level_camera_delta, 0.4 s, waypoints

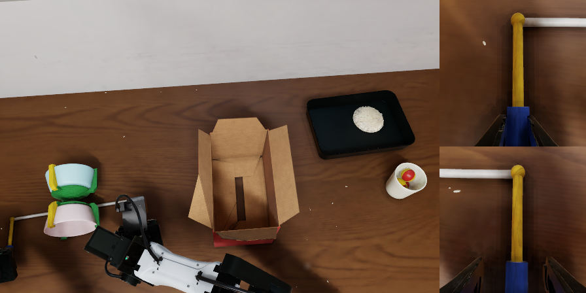R -202 880 241, -13 78 61, 98 1 20, 42. L -527 880 177, -12 77 63, 98 0 19, 14. Camera 896, -1 88 47, 100 1 0

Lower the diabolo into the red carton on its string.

R501500502501501500458 L499500500500500500486
